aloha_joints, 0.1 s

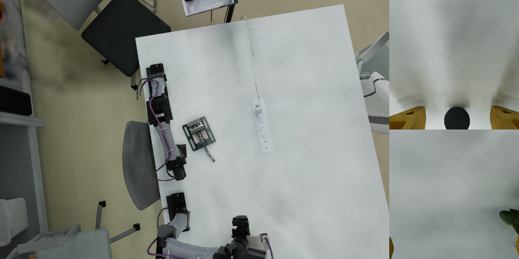R joints -13 78 97 -84 -6 -11, 275 -397 299, 43 1 -90, -1 -100 -2, 93. L joints -86 130 98 -73 -2 10, 36 -17 15, 2 26 -97, -100 10 1, 46. Camera 127 -18 1262, 1 7 -100, 99 -17 0
[-1.494, 2.270, 1.716, -1.274, -0.039, 0.174, 0.49, -0.235, 1.365, 1.696, -1.468, -0.110, -0.192, 1.00]

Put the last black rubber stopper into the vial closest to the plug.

[-1.486, 2.259, 1.700, -1.263, -0.039, 0.182, 0.49, -0.235, 1.365, 1.696, -1.468, -0.110, -0.192, 1.00]
